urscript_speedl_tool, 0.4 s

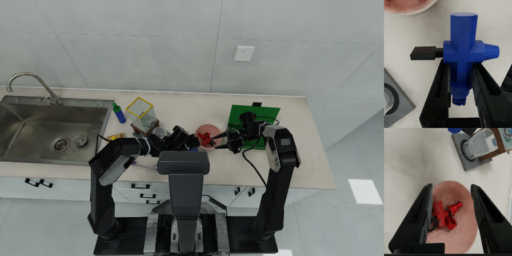R 121 826 427, -89 45 -3, -35 -64 68, 37. L -10 848 381, 45 85 27, 33 12 -94, 20. Camera 981, 1 85 52, 100 -1 0

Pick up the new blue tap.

speedl(in_tool([0.057, 0.013, 0.045, 0.02, 0.13, -0.30]), a=5) # right
rq_move(166) # right
speedl(in_tool([0.009, -0.001, -0.011, 0.03, 0.13, 0.31]), a=5) # left
rq_move(255) # left
